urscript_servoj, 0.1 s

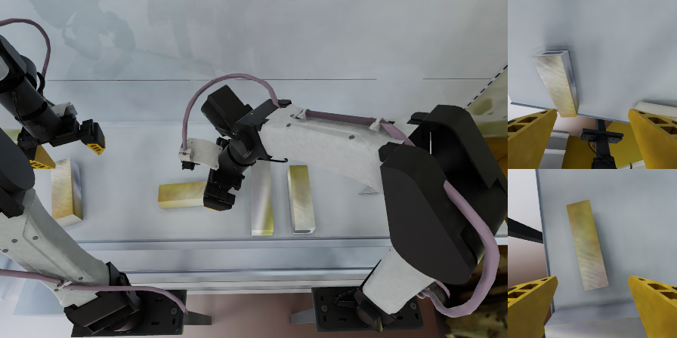R joints 43 101 69 -37 -18 -36, 253 72 86, 4 46 -89, 99 -13 -2, 93. L joints 26 113 95 -80 1 8, 306 384 109, -12 -8 -99, 32 -95 3, 93. Camera -28 -2 620, 50 -2 -87, -2 -100 1
servoj([0.7452, 1.7645, 1.2005, -0.6384, -0.3115, -0.6307]) # right
rq_move(4) # right
servoj([0.4578, 1.9723, 1.6559, -1.4011, 0.0173, 0.1367]) # left
rq_move(1) # left

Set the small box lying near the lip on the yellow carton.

servoj([0.7916, 1.8404, 1.2960, -0.6462, -0.3496, -0.6944]) # right
rq_move(0) # right
servoj([0.5301, 2.1165, 1.7885, -1.4690, -0.0201, 0.1944]) # left
rq_move(0) # left
